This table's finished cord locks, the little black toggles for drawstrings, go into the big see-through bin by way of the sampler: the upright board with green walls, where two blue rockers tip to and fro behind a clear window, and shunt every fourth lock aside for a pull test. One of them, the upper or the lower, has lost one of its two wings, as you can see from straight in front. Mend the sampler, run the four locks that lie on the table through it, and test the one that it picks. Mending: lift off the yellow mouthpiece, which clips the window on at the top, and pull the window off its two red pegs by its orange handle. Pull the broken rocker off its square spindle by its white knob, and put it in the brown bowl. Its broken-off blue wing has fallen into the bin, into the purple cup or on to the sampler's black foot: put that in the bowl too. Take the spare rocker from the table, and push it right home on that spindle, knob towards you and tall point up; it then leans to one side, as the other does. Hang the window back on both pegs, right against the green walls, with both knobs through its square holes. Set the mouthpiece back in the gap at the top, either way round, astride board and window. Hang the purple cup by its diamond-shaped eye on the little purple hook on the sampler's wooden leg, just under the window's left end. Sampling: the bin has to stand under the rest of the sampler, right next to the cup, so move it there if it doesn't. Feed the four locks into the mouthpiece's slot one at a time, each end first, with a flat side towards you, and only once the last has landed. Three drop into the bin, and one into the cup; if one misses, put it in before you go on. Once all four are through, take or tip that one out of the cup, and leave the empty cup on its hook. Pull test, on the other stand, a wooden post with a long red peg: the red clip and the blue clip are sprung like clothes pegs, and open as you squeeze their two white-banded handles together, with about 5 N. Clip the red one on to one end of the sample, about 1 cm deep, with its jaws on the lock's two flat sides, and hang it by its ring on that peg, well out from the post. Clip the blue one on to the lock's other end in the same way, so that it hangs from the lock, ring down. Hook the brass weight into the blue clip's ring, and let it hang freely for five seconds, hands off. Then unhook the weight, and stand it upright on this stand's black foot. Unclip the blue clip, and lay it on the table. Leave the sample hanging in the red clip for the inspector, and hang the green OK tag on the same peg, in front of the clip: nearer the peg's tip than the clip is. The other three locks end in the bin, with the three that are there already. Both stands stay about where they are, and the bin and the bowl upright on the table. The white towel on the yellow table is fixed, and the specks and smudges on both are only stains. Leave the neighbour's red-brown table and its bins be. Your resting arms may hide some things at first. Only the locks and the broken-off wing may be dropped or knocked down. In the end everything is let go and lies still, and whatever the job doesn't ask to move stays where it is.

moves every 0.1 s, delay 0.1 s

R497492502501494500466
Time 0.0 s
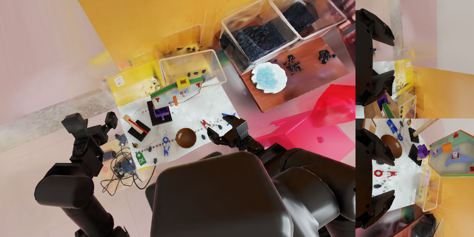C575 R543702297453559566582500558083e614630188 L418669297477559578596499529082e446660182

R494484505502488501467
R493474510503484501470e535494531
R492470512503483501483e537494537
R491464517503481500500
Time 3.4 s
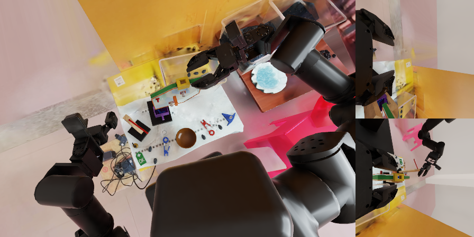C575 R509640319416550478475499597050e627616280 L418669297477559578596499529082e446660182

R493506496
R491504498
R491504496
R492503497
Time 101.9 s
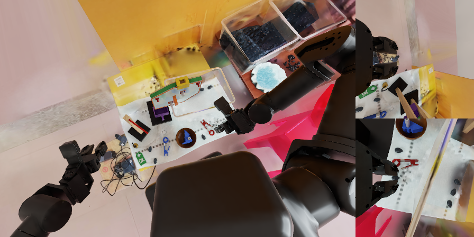C575 R557725294489599514580500559016e603587305 L408695269485577562597500524027e401597160

R502501500500500500485
R502501500500500500485
R502484499
R503467499501501500490
R497456503508501504490
R493455506513501508490
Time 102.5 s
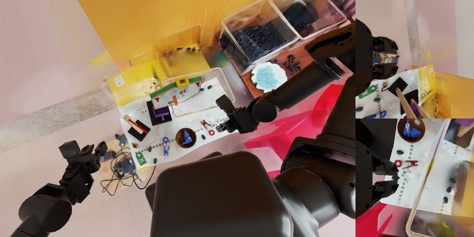C575 R557719294490598514581500559016e606583304 L408695269485577562597500524027e401597160

R492458505515501509490
R491461507516501509490e535497474
R491463507515502509490e530499476
R492463508515502509490
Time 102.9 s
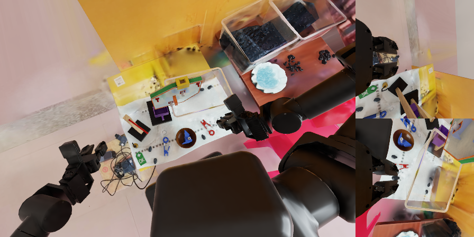C575 R554700299477589539581495558016e620577294 L408695269485577562597500524027e401597160

R491461511516502509490
R492461512516502508490
R491458515516503507490
R490455519516503507490
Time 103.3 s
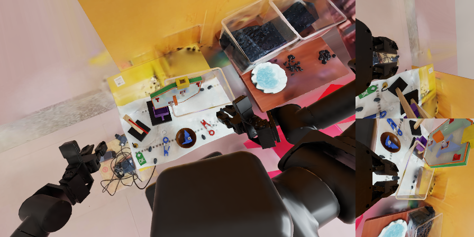C575 R550686305469576557583491556016e625576289 L408695269485577562597500524027e401597160

R488452523516502506490
R489451526516502505490
R488450528516503504490
R488451529515503504490
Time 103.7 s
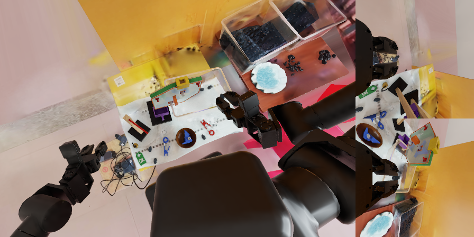C575 R546665316467555576586484549016e625572288 L408695269485577562597500524027e401597160

R484450530515502504490
R484449531515503503490
R478450526516503504490e512516494
R472450522517503506490e519542492
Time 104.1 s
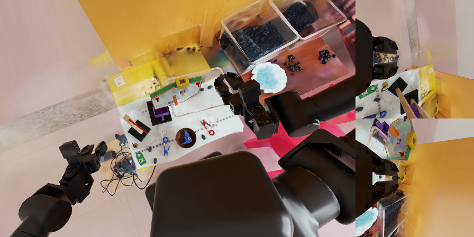C575 R541646328469537588589478540016e624570288 L408695269485577562597500524027e401597160

R467459512516503510490
R463467504516503512490
R462483493513500512490e488577510
R473488493510503510490e497582495
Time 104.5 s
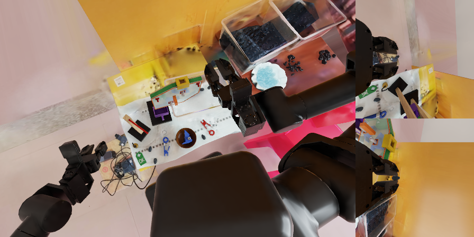C575 R530633332468517593591480535016e625585290 L408695269485577562597500524027e401597160

R472490490511505512490e494614479
R473490490512507513490e489624468
R472492487514510516490e479633460
R475495488514513519490e473635452
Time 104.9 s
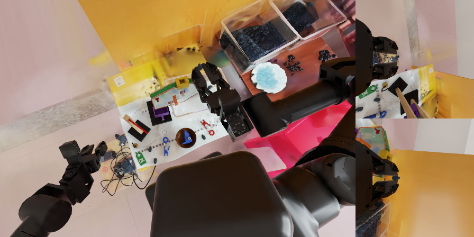C575 R517630326460508591590483541016e621603291 L408695269485577562597500524027e401597160

R482499491512516520490e470628444
R495504497508517517490e475609441
R504515501504517512490e482584442
R505522502502512507490e489554453
